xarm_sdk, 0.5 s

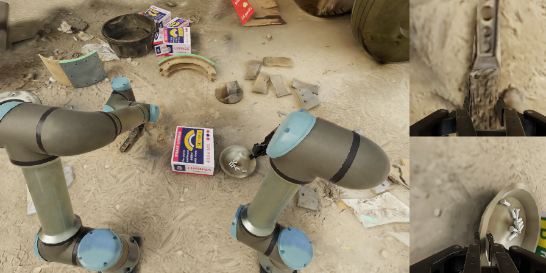R 427 -264 40, -16 56 -81, -21 79 58, 12. L 613 332 26, 1 0 -100, 35 94 0, 39. Camera -96 1 991, 56 -3 -83, -1 -100 3
right.set_servo_cartesian([426.9, -264.4, 40.5, 144.4, -0.5, -164.5])
right.set_gripper_position(113)
left.set_servo_cartesian([612.6, 332.1, 25.6, 179.8, 0.5, 159.5])
left.set_gripper_position(374)

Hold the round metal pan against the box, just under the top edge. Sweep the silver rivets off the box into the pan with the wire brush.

right.set_servo_cartesian([426.6, -265.5, 27.9, 144.3, -0.5, -164.6])
right.set_gripper_position(274)
left.set_servo_cartesian([612.5, 332.0, 19.2, 179.9, 0.4, 159.5])
left.set_gripper_position(617)
